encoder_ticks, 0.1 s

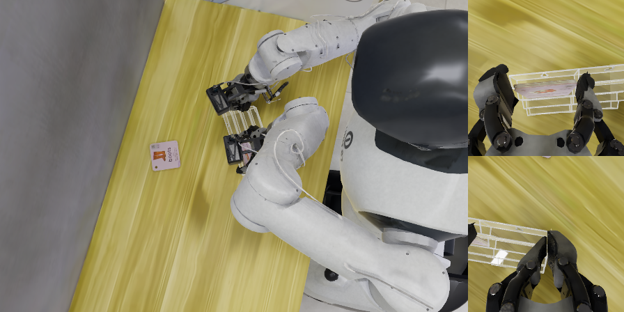R joints -78 -55 67 -117 -57 -4 68, 401 -145 99, 46 36 -81, 62 -78 1, 0. L joints -16 -108 40 -96 -146 32 72, 339 -21 107, 56 24 -79, 39 -92 0, 82. Camera 294 298 1467, 4 -22 -97, -98 -19 0
1156,1421,2812,716,1404,2002,2825,0,1870,814,2499,959,386,2407,2870,82

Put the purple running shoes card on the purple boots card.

1154,1420,2809,721,1405,2002,2829,0,1856,824,2490,949,382,2413,2870,80
